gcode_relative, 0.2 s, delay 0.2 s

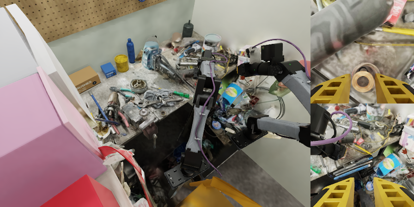R 260 -263 252, 73 -19 -66, -25 -97 -1, 22. L 452 -191 41, 34 -29 -89, -65 -76 0, 29. Camera -105 425 827, 52 -27 -81, -45 -89 0

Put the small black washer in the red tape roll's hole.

T1 G91 G1 X0.0 Y0.0 Z0.0 A0.0 B0.0 C0.0 S22.6
T2 G91 G1 X-0.4 Y0.3 Z0.3 A-0.1 B-0.1 C-0.1 S41.3
